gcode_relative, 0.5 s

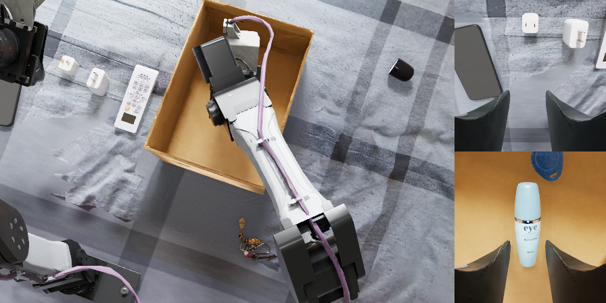R 391 89 37, 41 10 -91, 24 -97 1, 38. L 305 431 155, 37 -1 -93, 0 -100 1, 40. Camera 140 13 965, 17 6 -98, 33 -94 0

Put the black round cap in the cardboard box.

T1 G91 G1 X2.2 Y1.2 Z19.1 A1.1 B-0.9 C-0.3 S39.2
T2 G91 G1 X-0.3 Y0.3 Z-0.3 A0.0 B0.0 C0.0 S40.2
